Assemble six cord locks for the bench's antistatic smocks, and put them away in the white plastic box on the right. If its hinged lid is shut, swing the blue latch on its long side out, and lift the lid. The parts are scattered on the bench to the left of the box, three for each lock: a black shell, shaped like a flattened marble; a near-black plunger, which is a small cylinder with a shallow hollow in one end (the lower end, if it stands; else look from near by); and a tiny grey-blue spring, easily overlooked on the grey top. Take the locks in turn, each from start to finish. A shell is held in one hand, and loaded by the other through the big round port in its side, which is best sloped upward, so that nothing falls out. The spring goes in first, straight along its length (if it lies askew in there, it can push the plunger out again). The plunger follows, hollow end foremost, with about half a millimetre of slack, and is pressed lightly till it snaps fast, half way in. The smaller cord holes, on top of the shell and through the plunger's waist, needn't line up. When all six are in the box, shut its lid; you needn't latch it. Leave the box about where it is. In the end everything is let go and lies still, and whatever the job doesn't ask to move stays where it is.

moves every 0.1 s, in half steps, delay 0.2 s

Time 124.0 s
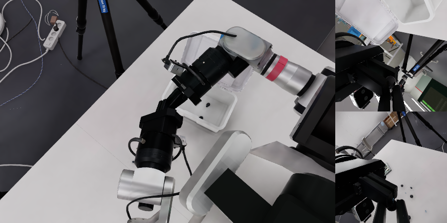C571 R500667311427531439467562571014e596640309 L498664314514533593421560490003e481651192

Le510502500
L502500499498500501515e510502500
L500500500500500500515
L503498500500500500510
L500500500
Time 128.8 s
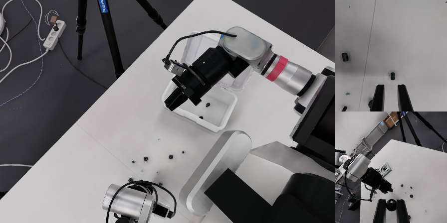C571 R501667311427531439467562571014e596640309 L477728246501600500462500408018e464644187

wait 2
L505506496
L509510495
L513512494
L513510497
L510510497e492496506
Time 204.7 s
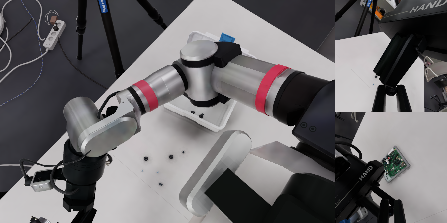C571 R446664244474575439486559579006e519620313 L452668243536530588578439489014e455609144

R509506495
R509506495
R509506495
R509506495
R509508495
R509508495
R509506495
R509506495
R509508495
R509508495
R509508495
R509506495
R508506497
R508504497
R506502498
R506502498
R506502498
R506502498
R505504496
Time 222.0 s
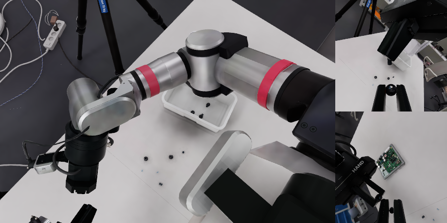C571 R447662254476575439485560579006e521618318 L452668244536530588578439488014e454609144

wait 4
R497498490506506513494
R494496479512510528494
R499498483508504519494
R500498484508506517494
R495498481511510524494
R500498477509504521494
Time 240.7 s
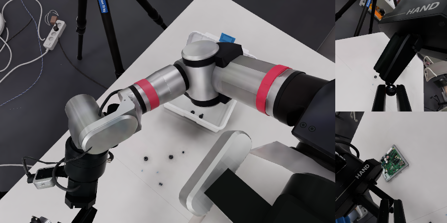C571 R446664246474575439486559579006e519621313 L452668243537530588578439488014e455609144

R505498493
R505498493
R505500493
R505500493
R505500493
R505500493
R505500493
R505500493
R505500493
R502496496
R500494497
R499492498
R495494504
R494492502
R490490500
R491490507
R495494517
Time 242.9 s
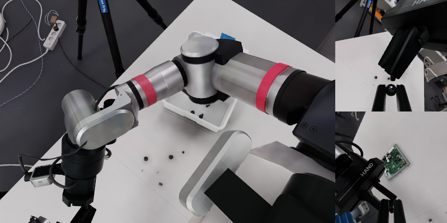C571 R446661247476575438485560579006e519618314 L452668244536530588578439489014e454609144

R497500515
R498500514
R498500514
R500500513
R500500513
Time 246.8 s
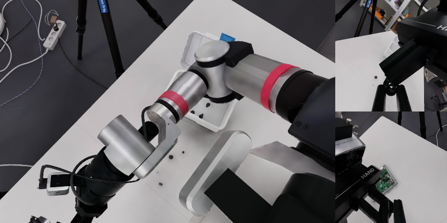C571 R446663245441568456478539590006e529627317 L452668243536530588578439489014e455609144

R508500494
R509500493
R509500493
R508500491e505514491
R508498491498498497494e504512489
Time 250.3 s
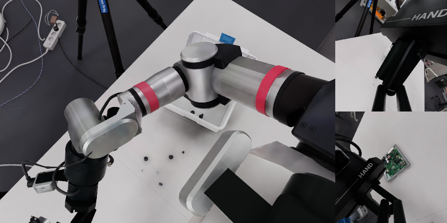C571 R447664244475575439485559579006e519621312 L452668243536530588579439489014e455609144

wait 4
R500498500
R498496501
R498496501
hold
hold
hold
L500500500500500500515
L500500500500500500515
L500500500500500500512
L494504499
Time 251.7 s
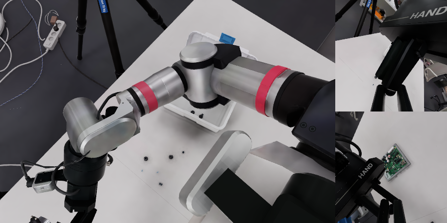C571 R447664244476575439486559579006e519621312 L452668244537530588578439488021e455609144

L494504499
hold
hold
R497494505
R492488509
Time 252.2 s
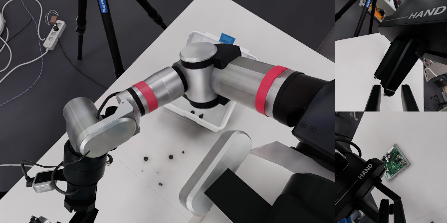C571 R447664244476575439486559579006e519620312 L452668244537530588578439488028e454609144

R492486512
R497492515
R501498517
R501500517
R502500516
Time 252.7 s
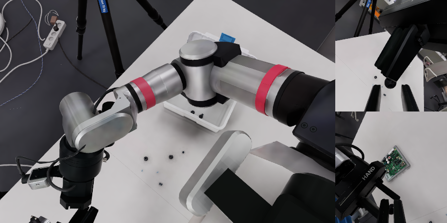C571 R445661246475575439485560579006e518619313 L452668244536530588578439488028e454609144

R502500512
R503502510
R506504511
R507504512e504492512
R506504508e503492510
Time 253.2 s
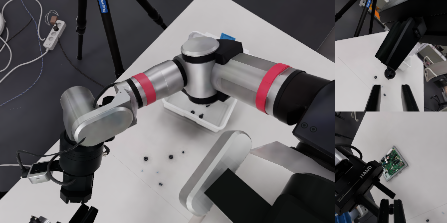C571 R445661249475575439485559579006e519618314 L452668244536530588578439488028e454609144

R503504508
R503504508
R503502508
R505502506
R505504506
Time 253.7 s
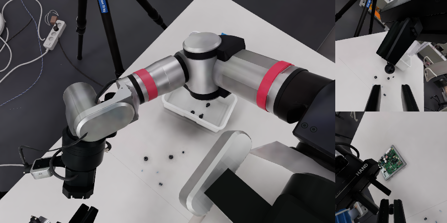C571 R446662251475575439485559579006e520618316 L452668244536530588578439488028e454609144

R503504508
R503504508
R505504509
R506504508
R506502508
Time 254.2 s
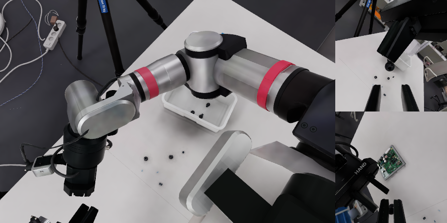C571 R446662252475575439485559579006e520618317 L452668244536530588578439488028e454609144

R506502508
R504504505
R504504502
hold
hold
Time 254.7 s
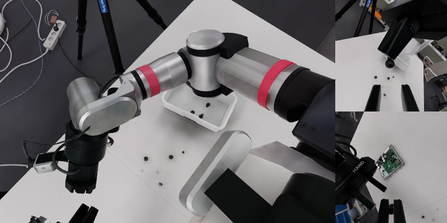C571 R447662254475575439485559579006e521618318 L452668244536530588578439488028e454609144

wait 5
R501502504e500500500
R502508516501498502494e507504505
R506518531504498505494e517508512
R510528548505496509494e529514520
R516536562507494512494e540516525
R524544575510494513494e548518528
R533550584511492514494e558520531
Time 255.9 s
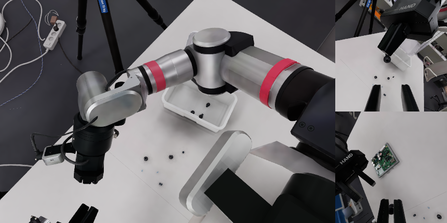C571 R449667261474576440480556580006e526620321 L452668244536530588578439488028e454609144

R542556592514490514494e566518532
R554562597517488515494e572516532
R565564601520486515494e578514530
R578566604523484513494e584510528
R586564602524480511494e585506524
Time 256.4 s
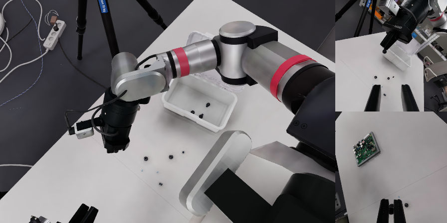C571 R460681284470579447464542583006e542624329 L452668244536530588578439488028e454609144

R595562601526478510494e586500521
R604558596526476507494e589494519
R611554591527474504494e586488516
R613546584527472504494e581482512
R613538579525472503494e579478509
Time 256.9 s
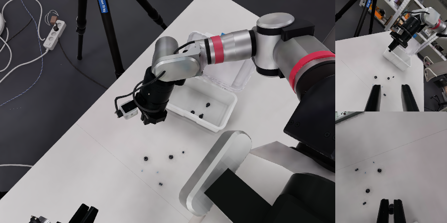C571 R485696310472587460443518580006e564624335 L452668244536530588578439488028e454609144

R612532570523472500494e569474507
R604526560520470497494e561472506
R596520554518472496494e552472502
R587512546516474498494e547474501
R575508537515478496494e540476502
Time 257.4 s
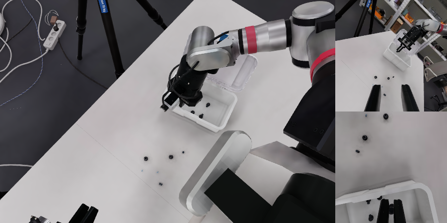C571 R513705328481594472422503563006e582618337 L452668244536530588578439488028e454609144

R558506528512482496494e528480500
R541504519508486497494e518484501
R523502513504492499494e513490500
R508500507e506496501
hold
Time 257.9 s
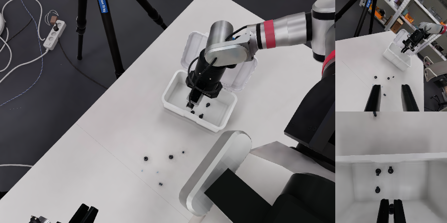C571 R529707335488597479413500549006e590613337 L452668244536530588578439488028e454609144

hold
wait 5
R500512500
R499524498
R499518496
R499518498
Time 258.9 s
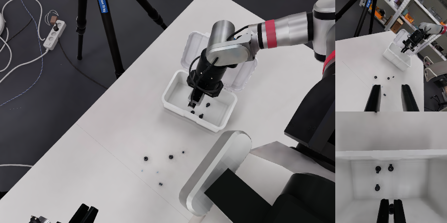C571 R530708336488597480412499548006e590613337 L452668244536530588578439488028e454609144

R497526500
R498532497
R498530497
R499528498
R499522498
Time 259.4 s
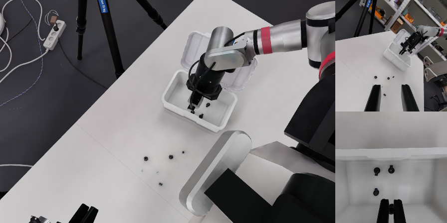C571 R530715336488597479412500548006e589618335 L452668244536530588578439488028e454609144

R499522498
R498526497
R499530496
R498530497
R497530500
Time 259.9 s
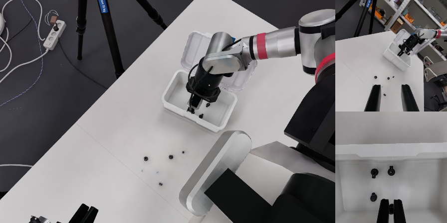C571 R530722336488597479412500548006e586622333 L452668244536530588578439488028e454609144

R498522497
R498520497
R498524497
R499516498500500500514
R498506497500500500513
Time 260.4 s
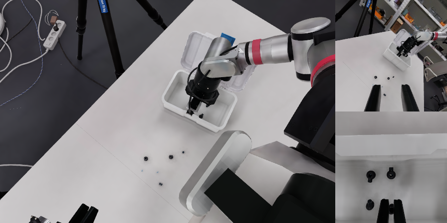C571 R530728336488597480412500548006e584626332 L452668244536530588578439488028e454609144

R497500500500500500509
R498500497
hold
hold
R499490498
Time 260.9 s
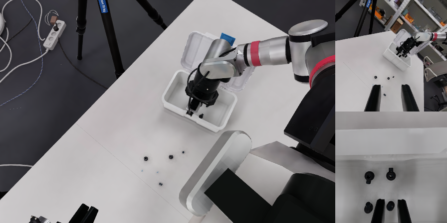C571 R530728336488597480412499548017e584626331 L452668244536530588578439488028e454609144

R500476500
R504470502
R506470501
R504482499
R504480502500500500510
R503474500499500498510
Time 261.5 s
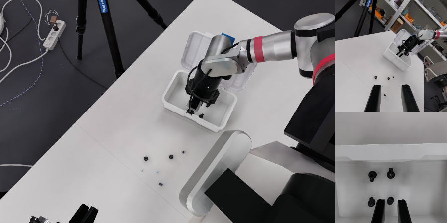C571 R529723335488597480412499548017e586623333 L452668244536530588578439488028e454609144

R503470500499500498506
R500470500
R501470502
R503482500
R503482500
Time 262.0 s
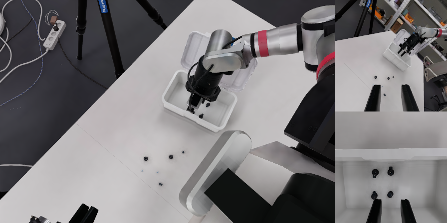C571 R529716336488597479412500548027e588619335 L452668244536530588578439488028e454609144

R503474500
R504470502
R504470499
R503470500
R503480500
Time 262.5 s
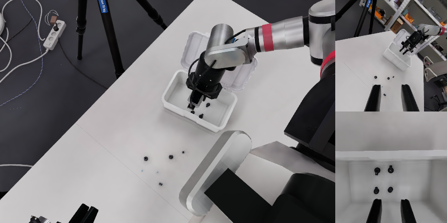C571 R530709336488597479412500548027e589615337 L452668244536530588578439488028e454609144

R503494500
hold
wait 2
R474496457498472504500e483510501
R414486369498410517500e437534504
R374466306501362527500e393544503
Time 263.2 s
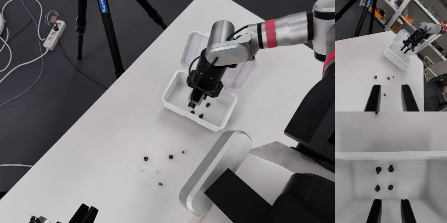C571 R529707334489597479410500544027e589613337 L452668244536530588578439488028e454609144

R402460341504384525500e402532501
R458478431504448512500e452510500
R493496488502488503500
hold
hold
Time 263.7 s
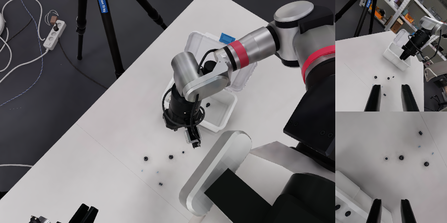C571 R511702304494596473406485470027e573620338 L452668244536530588578439488028e454609144

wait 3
R500502500e497500500
R498504497500494500500e494502499
R497508492501486502500e490504497
R495510484501478504500e488508497
R494514479501470507500e483508495
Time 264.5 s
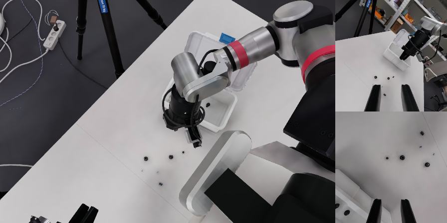C571 R511702304494596474407485467027e572620338 L452668244536530588578439488028e454609144

R491518476502464509500e479510496
R492520473503458508500e475512494
R490522472502454509500e471512492
R489522470503448510500e470512491
R491524469504444512500e467512490
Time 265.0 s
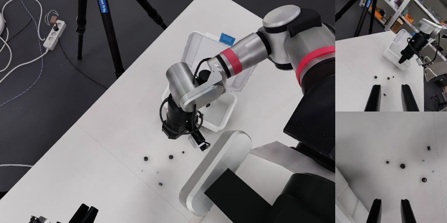C571 R509706299496596474424480438027e567622337 L452668244536530588578439488028e454609144

R491526463504440512500e464512490
R493528465504436512500e461510490
R491526466504432512500e460510488
R494526469506430513500e460508488
R494526469506430513500e460506485
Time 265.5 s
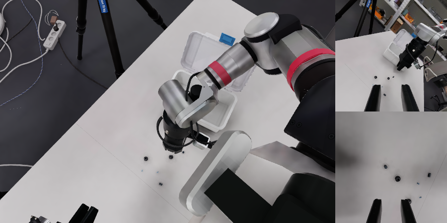C571 R507713291499597476471477407027e559624334 L452668244536530588578439488028e454609144

R495526471507428512500e459506484
R494524474507428512500e458506482
R495524478509428511500e459504484
R496524482507428509500e459502484
R495522484507428509500e461500483
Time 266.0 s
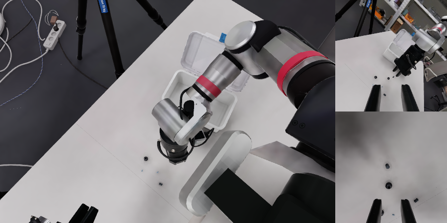C571 R506719285502598483537483409027e549626331 L452668244536530588578439488028e454609144

R496520488509432508500e464500483
R495520491509436508500e466500483
R495518494508440507500e469498484
R496516495507444505500e470498485
R495514497507448505500e473496486
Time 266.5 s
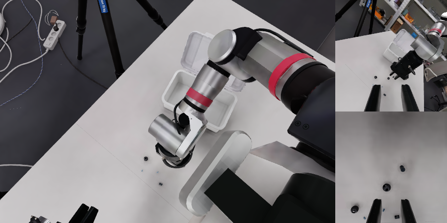C571 R505725282502600492585494448027e540626327 L452668244536530588578439488028e454609144

R494512499508454504500e477498487
R496508501507462502500e481498489
R497506500505470503500e485498491
R497506502504480502500e489498493
R499504498503488500500e493500495
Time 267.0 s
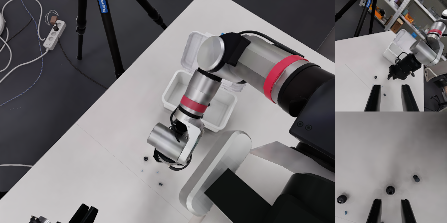C571 R504727282501600498599499487027e534625324 L452668244536530588578439488028e454609144

Re495500497
hold
hold
hold
hold
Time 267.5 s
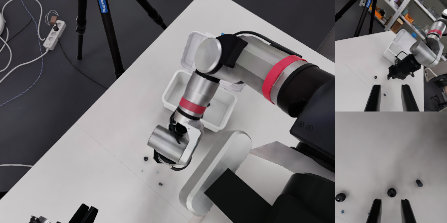C571 R503728282500600500600500495027e533625323 L452668244536530588578439488028e454609144

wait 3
R500506500
R500510500
R502510499
R503510498e522520498
R502508499e524522499
R503508500
R501506504
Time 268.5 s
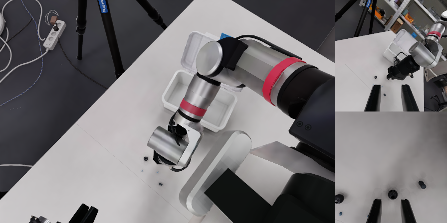C571 R503730281500600500600500496027e534627322 L452668244536530588578439488028e454609144

R502508503
R501508502
R502508499
R503508498e515514496
R503506498e516512498
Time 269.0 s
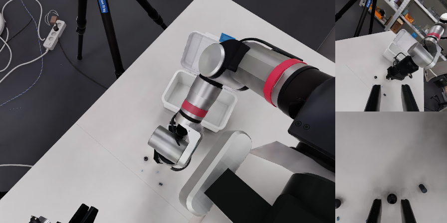C571 R503732282500600500600500495027e536629321 L452668244536530588578439488028e454609144

R503506500
R500506503
R500508500
R500508497
R502506499
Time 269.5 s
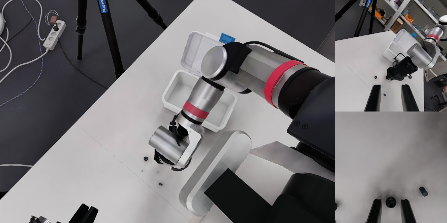C571 R504733282500600500600500495027e537631321 L452668244536530588578439488028e454609144

R502504499
hold
R502502499497500500482
R502502499497500500482
R503502500500502500489
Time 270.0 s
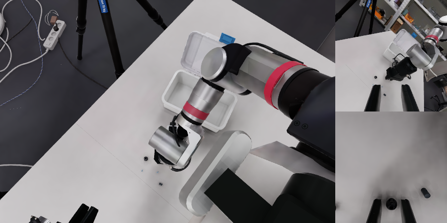C571 R503734282500600500600500495023e537631320 L452668244536530588578439488028e454609144

R501502502500502500495
R501502502500500500495
R501502502500500500495
R501502502500500500505
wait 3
R501488502500500500490
R500476503
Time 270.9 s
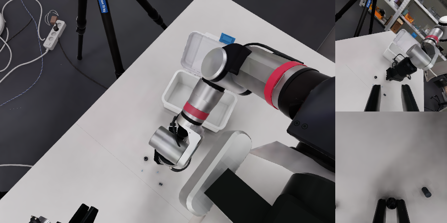C571 R503734282500600499600500495014e538631320 L452668244536530588578439488028e454609144

R497478502
R494478502
R498474501
R496478501
R496488501
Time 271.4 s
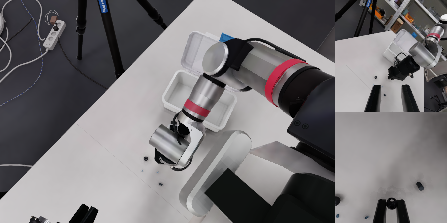C571 R504729282500600500600500495014e538629322 L452668244536530588578439488028e454609144

R496496501
hold
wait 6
R502500499500502500490e500500500
R502498496499508498490e503502500
R501496492496514498490e504504499
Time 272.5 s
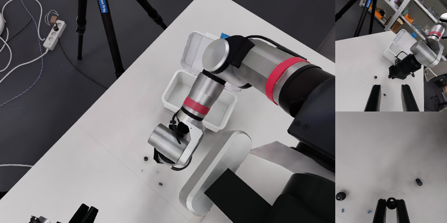C571 R503728282500600499600500495014e538628323 L452668244536530588578439488028e454609144

R503496485492522496490e510506500
R507496479491530495490e513508500
R504494476488536494490e514510499
R504492473487542493490e517512499
R505490471485548491490e520512499
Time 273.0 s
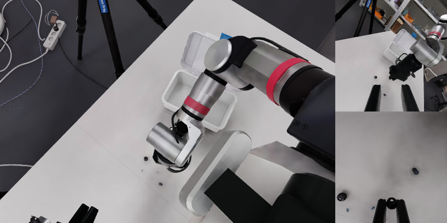C571 R503726279502600494597497476014e539629323 L452668244536530588578439488028e454609144

R504486469483552488490e522514498
R502484470482556486490e524514499
R500482472482562484490e527514499
R500480472479564481490e529516498
R498476471478568479490e532516498
